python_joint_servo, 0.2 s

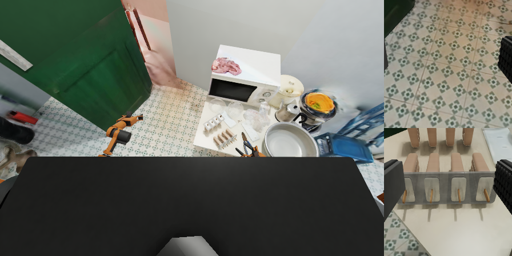R joints 66 -81 -74 -80 96 45 -107, 304 -310 144, 75 47 -46, 53 -85 0, 60. L joints -79 -88 104 -100 16 45 -19, 538 398 138, 71 1 -70, -1 -100 -3, 73. Torso joints 110. Base. Camera 59 -2 947, 42 0 -91, 0 -100 0
right.servo_j([1.153, -1.420, -1.286, -1.392, 1.681, 0.794, -1.860])
right.gripper.move(0.060)
left.servo_j([-1.377, -1.542, 1.813, -1.746, 0.282, 0.794, -0.330])
left.gripper.move(0.073)
torso.move(0.110)
base.move(0.000, 0.000, 0.000)

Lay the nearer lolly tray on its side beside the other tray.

finish()
